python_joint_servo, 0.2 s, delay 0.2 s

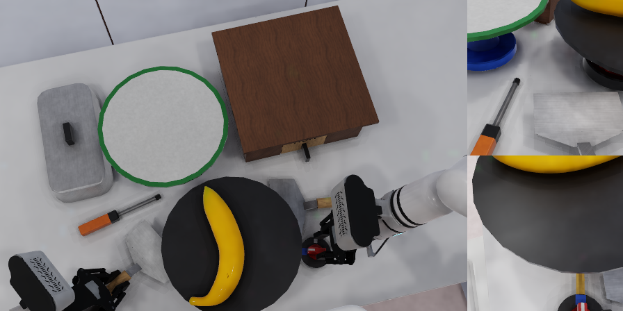R joints 11 95 -110 -93 -114 -75 123, 243 -161 57, 3 45 -89, 98 -19 -6, 29. L joints -4 -81 129 78 70 37 -97, 273 183 39, 27 -61 -74, -88 -47 7, 18. Camera 109 27 1024, 32 -8 -94, -25 -97 0
right.servo_j([0.186, 1.652, -1.912, -1.627, -1.992, -1.310, 2.141])
right.gripper.move(0.029)
left.servo_j([-0.078, -1.406, 2.259, 1.360, 1.230, 0.643, -1.686])
left.gripper.move(0.018)

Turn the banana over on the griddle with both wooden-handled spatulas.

right.servo_j([0.201, 1.579, -1.786, -1.447, -1.768, -1.328, 1.864])
right.gripper.move(0.030)
left.servo_j([-0.064, -1.224, 2.196, 1.466, 1.185, 0.753, -1.704])
left.gripper.move(0.000)
